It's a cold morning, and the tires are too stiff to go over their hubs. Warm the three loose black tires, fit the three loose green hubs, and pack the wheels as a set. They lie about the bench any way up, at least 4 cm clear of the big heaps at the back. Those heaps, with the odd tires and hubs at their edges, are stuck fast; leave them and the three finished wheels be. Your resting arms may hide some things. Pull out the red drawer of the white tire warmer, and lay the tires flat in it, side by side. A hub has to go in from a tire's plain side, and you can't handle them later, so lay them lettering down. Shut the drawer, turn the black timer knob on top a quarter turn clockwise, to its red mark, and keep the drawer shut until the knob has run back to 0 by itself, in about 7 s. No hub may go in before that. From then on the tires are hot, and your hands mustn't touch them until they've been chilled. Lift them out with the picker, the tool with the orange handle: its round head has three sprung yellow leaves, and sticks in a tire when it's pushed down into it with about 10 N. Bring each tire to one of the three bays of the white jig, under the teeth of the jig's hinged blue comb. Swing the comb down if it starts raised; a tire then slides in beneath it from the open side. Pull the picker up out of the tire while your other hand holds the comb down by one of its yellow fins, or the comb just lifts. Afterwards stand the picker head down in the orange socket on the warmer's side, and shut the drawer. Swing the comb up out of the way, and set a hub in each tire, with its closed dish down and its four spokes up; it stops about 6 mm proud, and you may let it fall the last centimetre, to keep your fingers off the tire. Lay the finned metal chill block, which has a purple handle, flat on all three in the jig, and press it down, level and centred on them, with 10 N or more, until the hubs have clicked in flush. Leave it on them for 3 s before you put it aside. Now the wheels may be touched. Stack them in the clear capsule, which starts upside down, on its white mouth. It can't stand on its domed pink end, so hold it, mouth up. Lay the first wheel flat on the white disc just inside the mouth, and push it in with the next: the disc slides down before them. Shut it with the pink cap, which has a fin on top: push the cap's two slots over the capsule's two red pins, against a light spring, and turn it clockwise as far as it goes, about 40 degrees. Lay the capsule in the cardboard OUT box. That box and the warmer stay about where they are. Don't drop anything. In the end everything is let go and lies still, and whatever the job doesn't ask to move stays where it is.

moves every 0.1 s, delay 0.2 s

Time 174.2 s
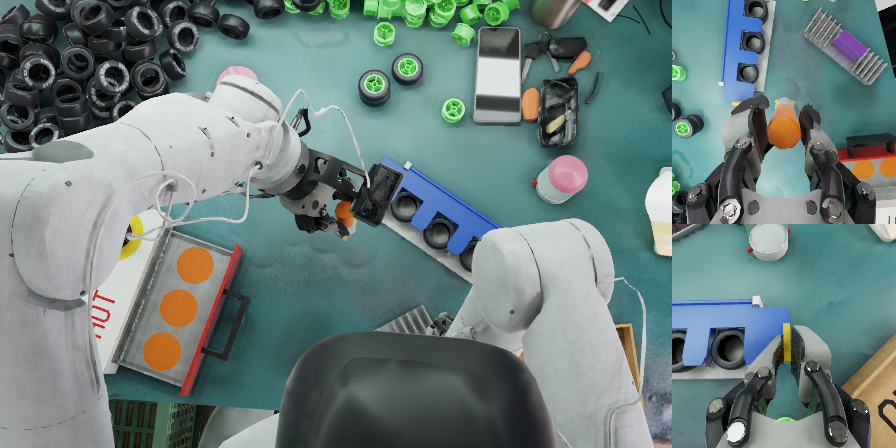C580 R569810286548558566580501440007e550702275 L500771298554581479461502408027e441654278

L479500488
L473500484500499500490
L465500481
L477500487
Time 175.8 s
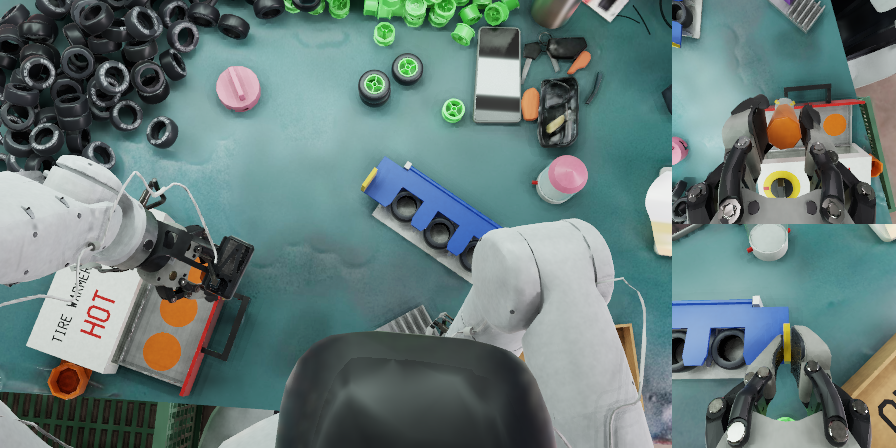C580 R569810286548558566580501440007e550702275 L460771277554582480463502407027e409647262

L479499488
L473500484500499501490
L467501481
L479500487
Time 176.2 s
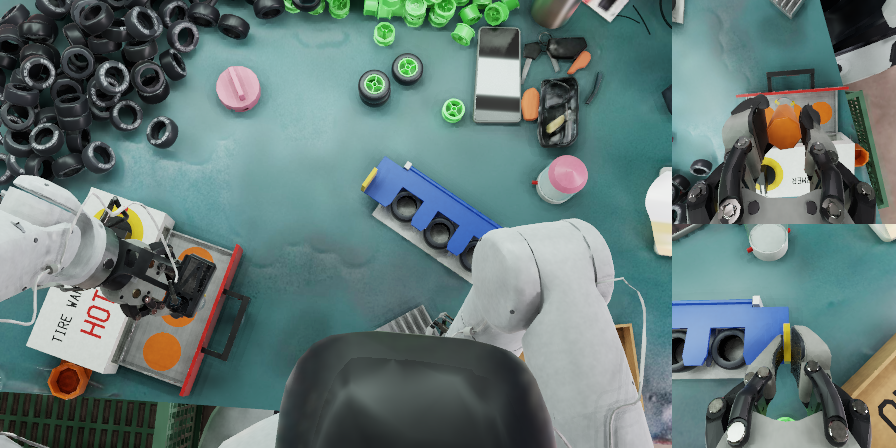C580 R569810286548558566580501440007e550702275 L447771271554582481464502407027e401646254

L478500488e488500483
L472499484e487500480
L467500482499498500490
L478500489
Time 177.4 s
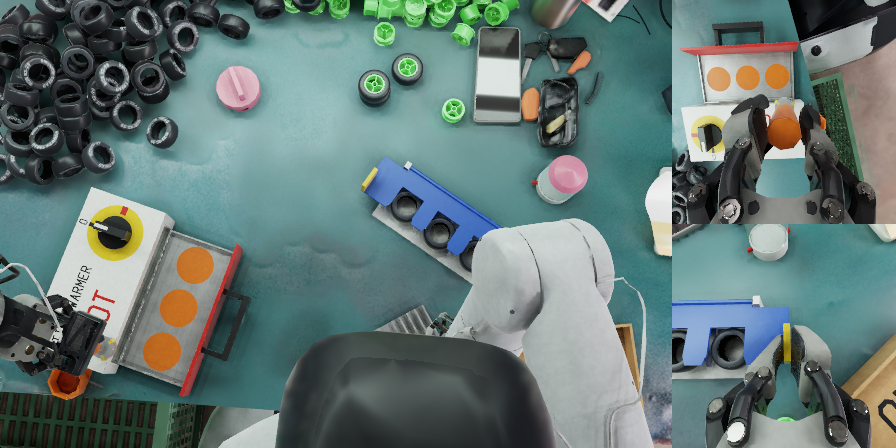C580 R569810286548558566580501440007e550702275 L417771254555582483467502406027e393643240

L476502487499498501490e494503492
L472503485
L467505482
L477504488
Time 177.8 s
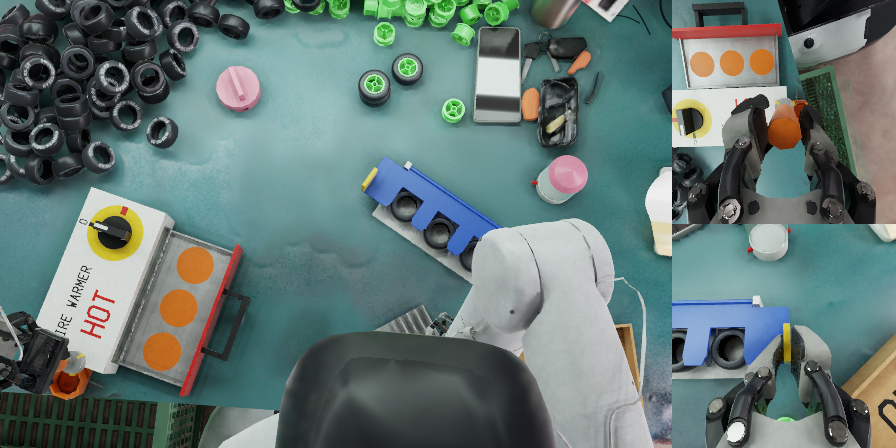C580 R569810286548558566580501440007e550702275 L406771249555582483468502405027e392644237

L488511492
L494517495499499500490
L496518496
L497515497
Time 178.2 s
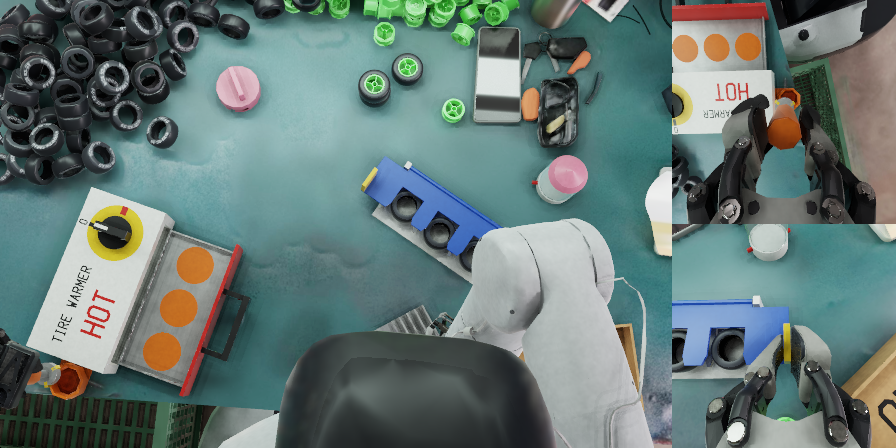C580 R569810286548558566580501440007e550702275 L399775245554582483469502405027e389646237

L497512497
L497510497
L497508497
L498508497
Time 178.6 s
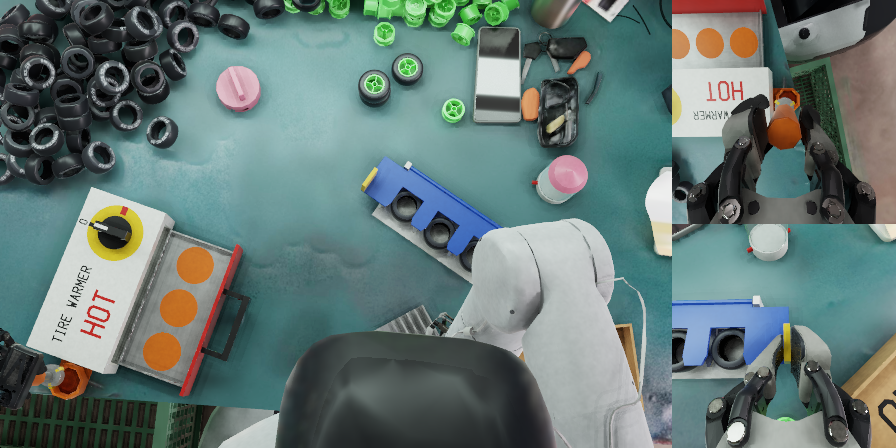C580 R569810286548558566580501440007e550702275 L398780245555582484469502405027e386651237

L498508497
L497508497
L497505498
L498502498
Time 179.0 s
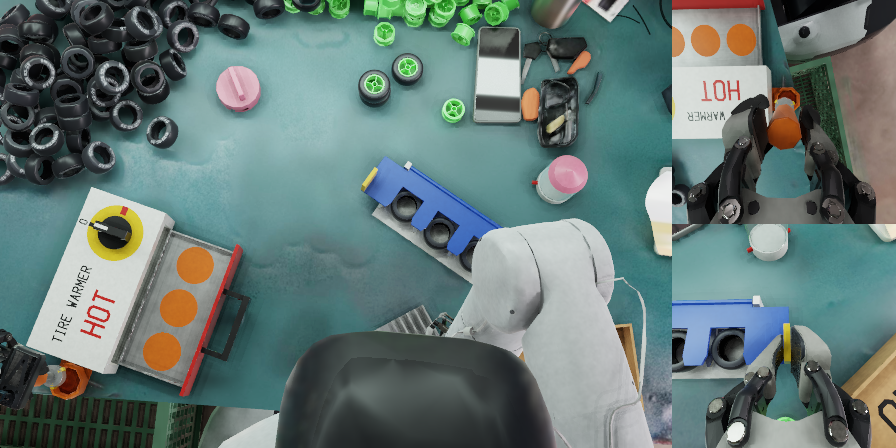C580 R569810286548558566580501440007e550702275 L398783245555582484469502405027e385654236

L499501498
L499501497
L499501497
L499501497
L499501497
L499500497
hold
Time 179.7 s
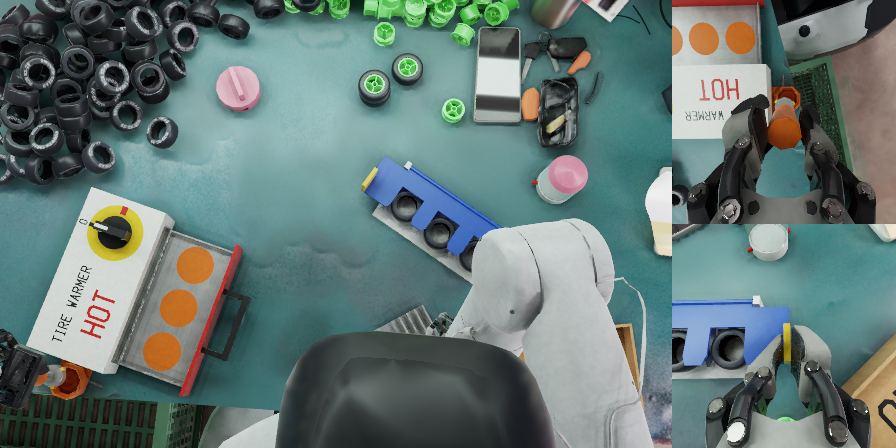C580 R569810286548558566580501440007e550702275 L397784245555582484469501405027e384655236

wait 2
L500503499
L502505499
L503507499
L503507498
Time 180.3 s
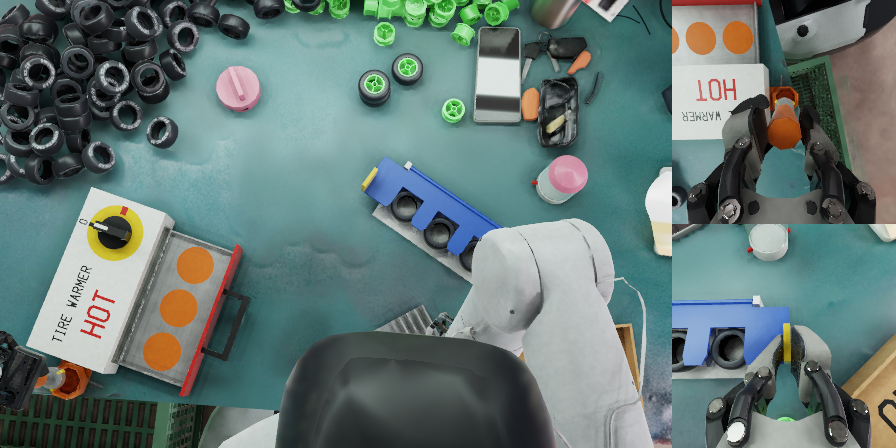C580 R569810286548558566580501440007e550702275 L397784244554582483469501405027e384655236

L504507498500499499490
L503505499
L501506500
L500507501
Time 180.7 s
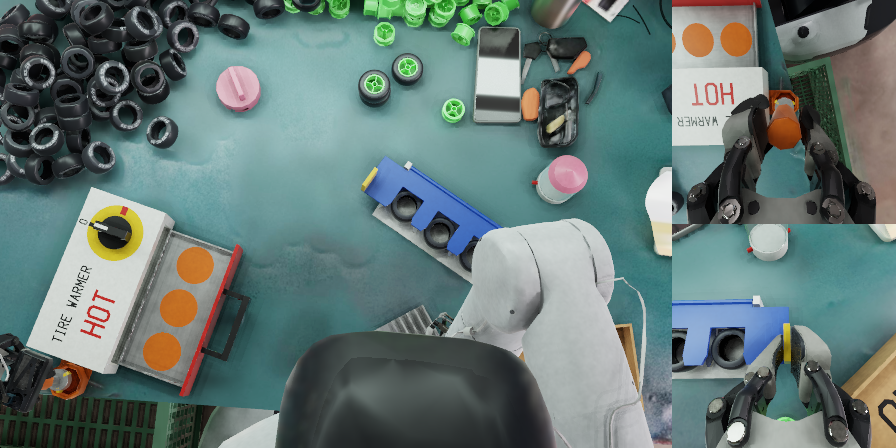C580 R569810286548558566580501440007e550702275 L399787243555582483470501405027e383657236

L500508500
L500507500
L500507500
L500508500
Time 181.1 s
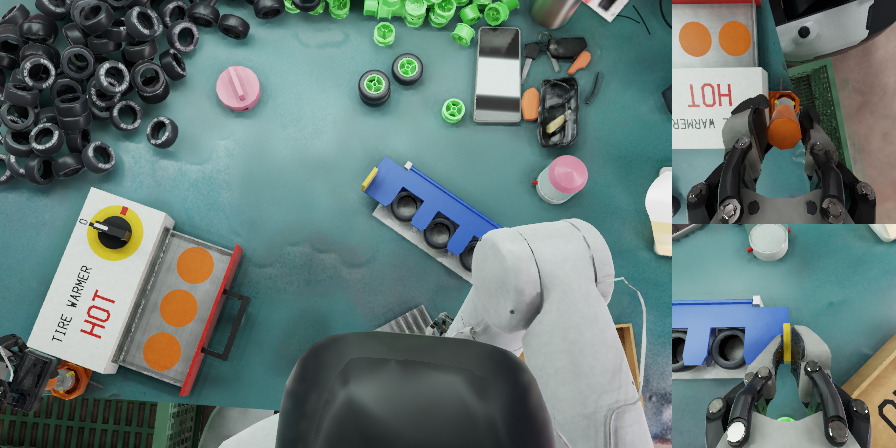C580 R569810286548558566580501440007e550702275 L399790243555582483470501405027e381660235

L500508500
L500508500
L500506501
L500504501
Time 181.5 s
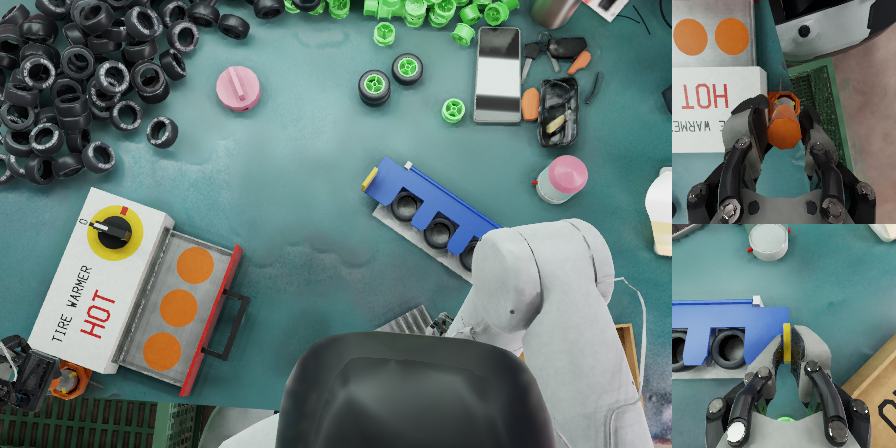C580 R569810286548558566580501440007e550702275 L399792243555582483470501405027e380663235

L499504501
L500504500
L500504500
L500502500
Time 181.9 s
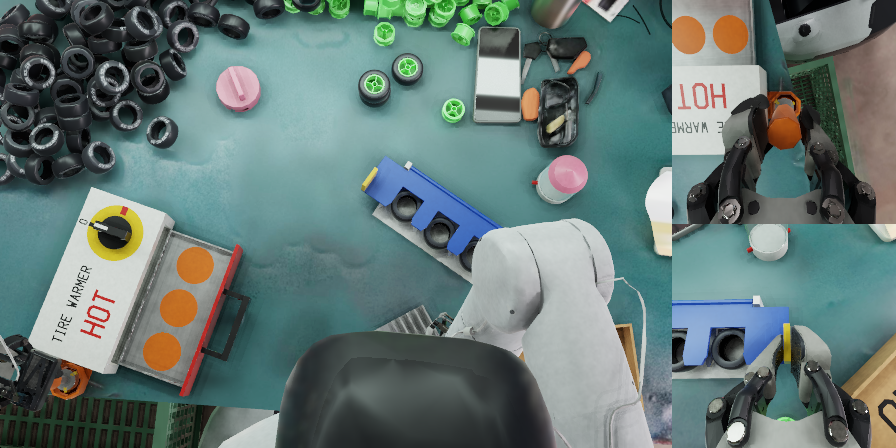C580 R569810286548558566580501440007e550702275 L399794244555582483470501405027e379664234

hold
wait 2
L500501500500500500523
L500501500500500500523
L500500500500500500520
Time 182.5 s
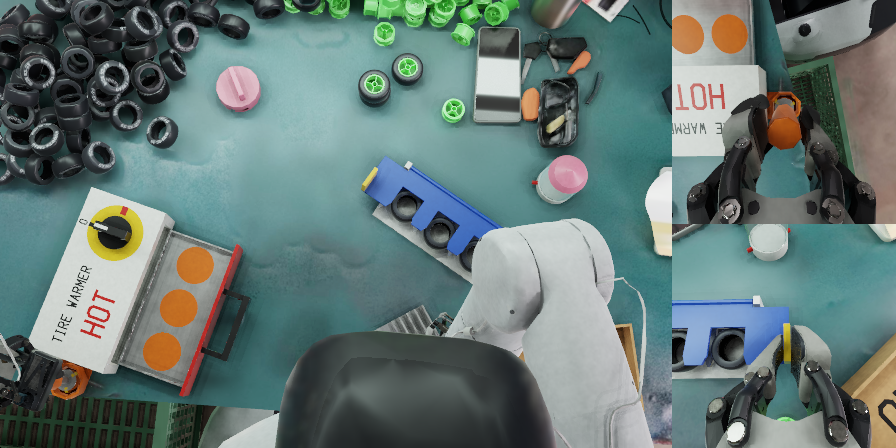C580 R569810286548558566580501440007e550702275 L399795243555582483470501405028e379665234

L499500500500500501505
hold
hold
hold
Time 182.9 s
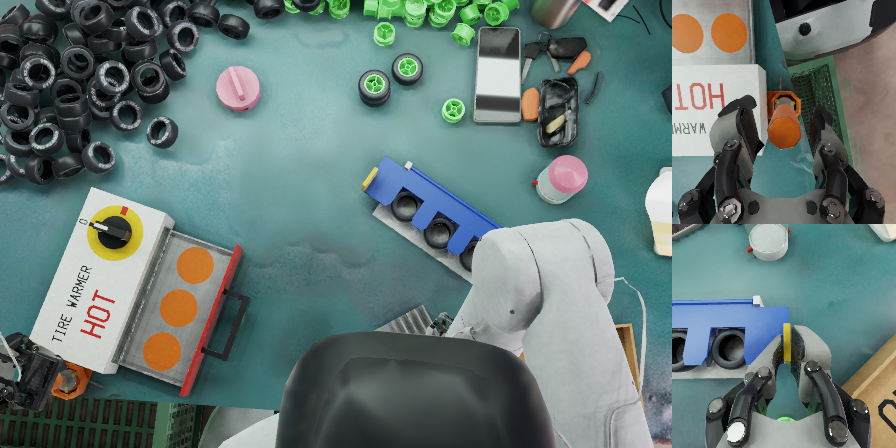C580 R569810286548558566580501440007e550702275 L399795243555582483470501405048e379665234

L500489500
L500479501
L500465501
L500456500
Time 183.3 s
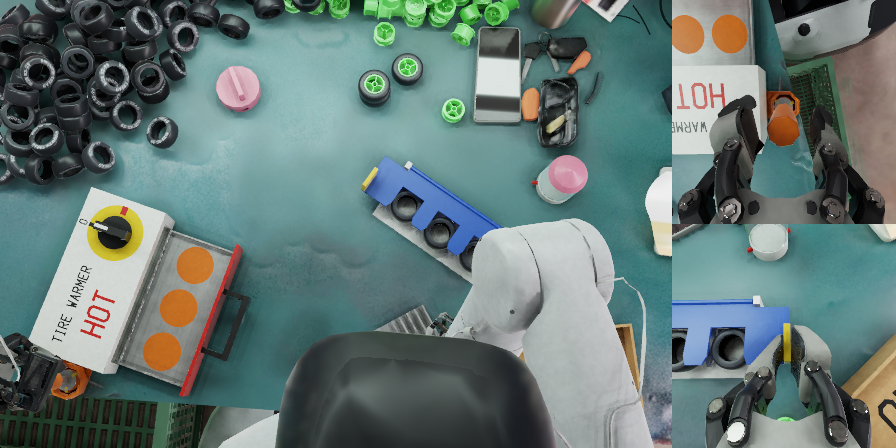C580 R569810286548558566580501440007e550702275 L399792243555582483470501405048e381662235

L511474504499492503500
L523497509497484506500
L531506508496482506500
L531506510497483506500
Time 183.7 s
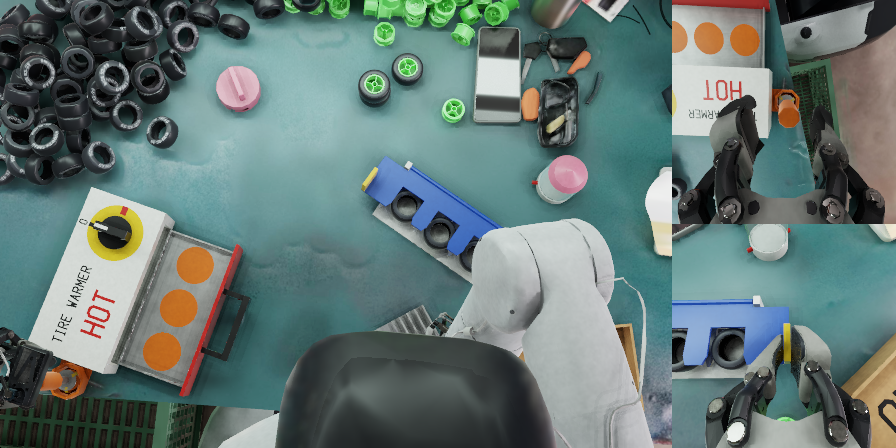C580 R569810286548558566580501440007e550702275 L402781245553584487479499402048e387650237

L532506510497483506500
L532506510497483506500
L533506510497483505496
L533506510497483505500
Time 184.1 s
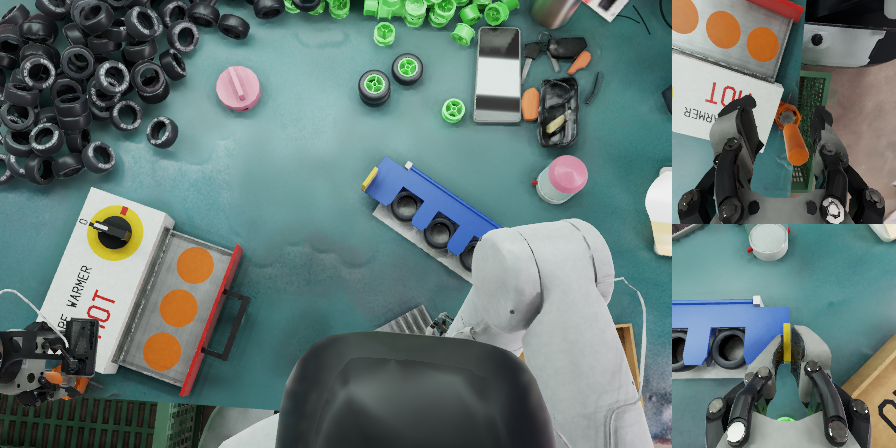C580 R569810286548558566580501440007e550702275 L412784247547588496503493400048e387649236

L533506510497483506495
L533506509497483506500
L534507509497483505500e484528492
L534507510497483505500e480538489
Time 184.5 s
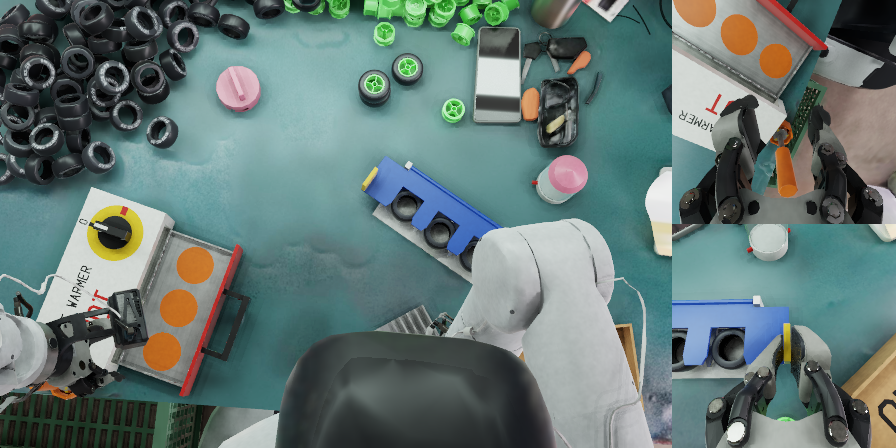C580 R569810286548558566580501440007e550702275 L426787252536593503533491406044e385653235

L535506511497482505500
L535506511497482505500
L535507510497482504500
L533508511498480504500
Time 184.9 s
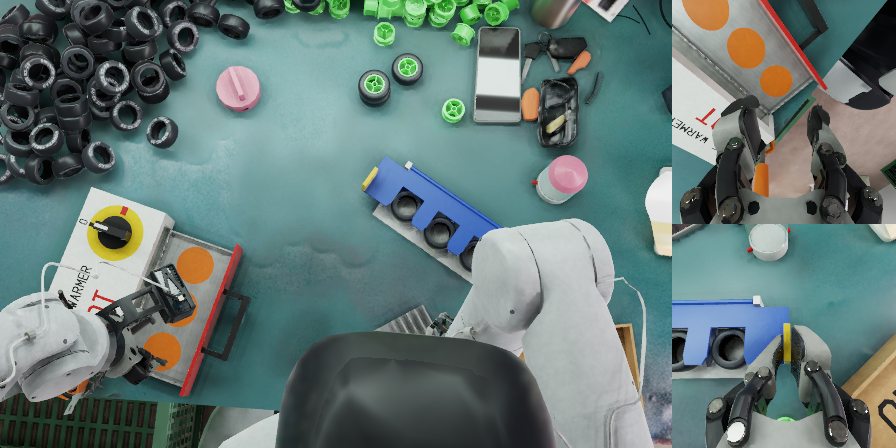C580 R569810286548558566580501440007e550702275 L439790255524597507557492418043e378672229

L539510515498478504495e527622470
L545511516498479503495e534589506
L536514514498482504495
L528518511498482505500
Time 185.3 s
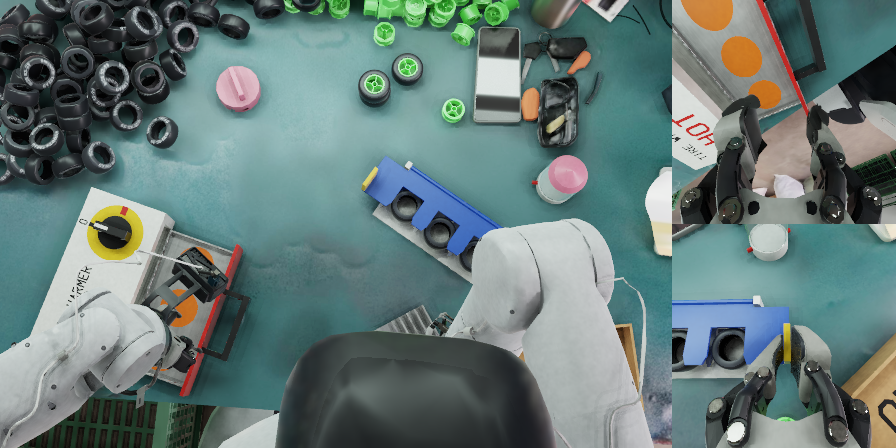C580 R569810286548558566580501440007e550702275 L450794258512599507578495437041e380714213

L525521509497482505500
L522522507497483505500e516513542
L512514507498490504500e506500535
L505513505500497503500
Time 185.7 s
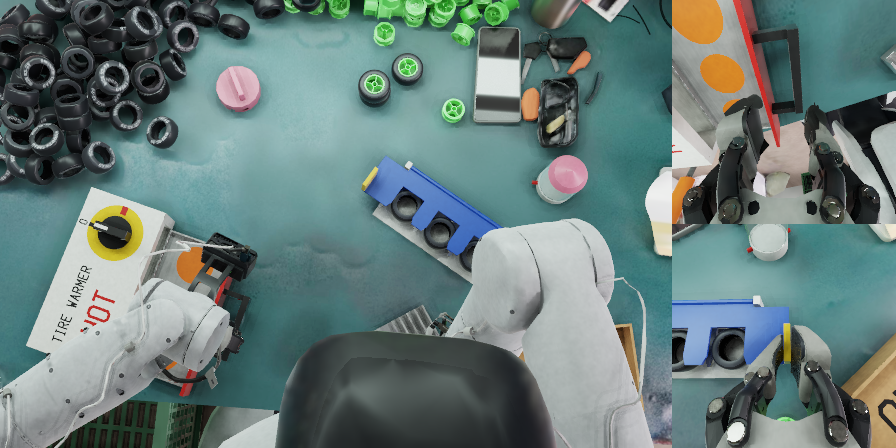C580 R569810286548558566580501440007e550702275 L462802262502600505592500461038e391732221

L503516504
L503517501
L502514500499499500500e501499507
L501512499e500497509
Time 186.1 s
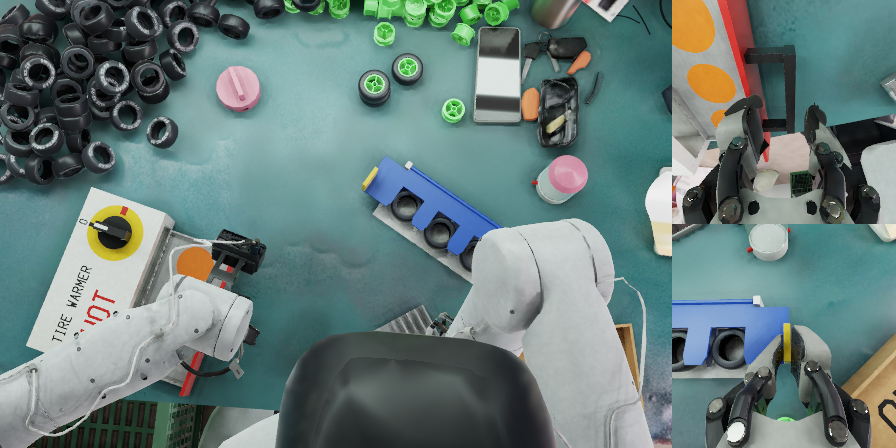C580 R569810286548558566580501440007e550702275 L464807263499600504594503466038e393733229

L499509502
L499508502
L501507501500499500500
L501508501
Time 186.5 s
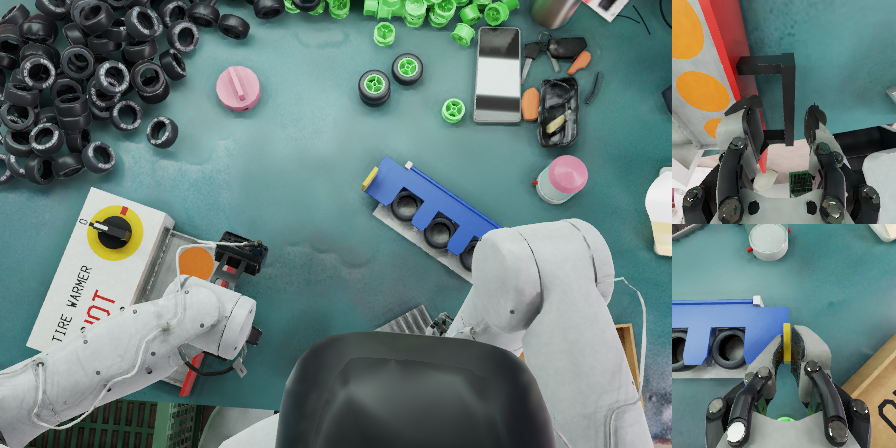C580 R569810286548558566580501440007e550702275 L465812263498600503594503467038e394733231

L502508499e501499507
L501505499500499501462e500497507
L499501502501499501462
L499500502500500500474
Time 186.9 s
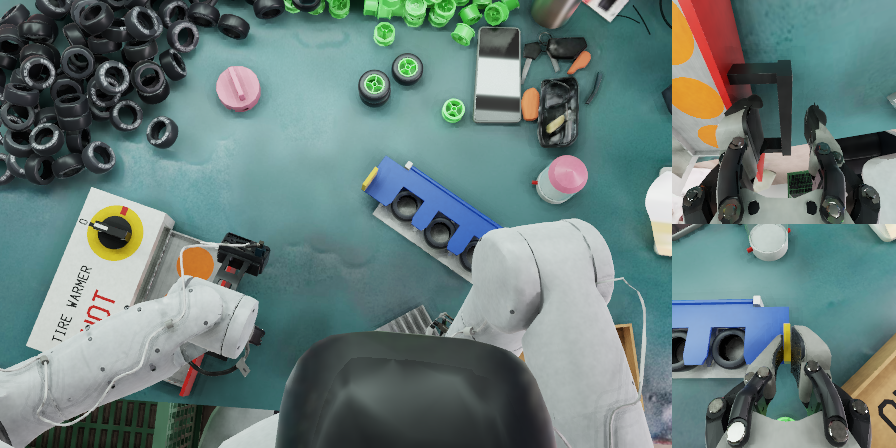C580 R569810286548558566580501440007e550702275 L466814263499600503595502467038e394734231

L500501501500500500490
L500501501500500500489
L500501501500500500489
hold
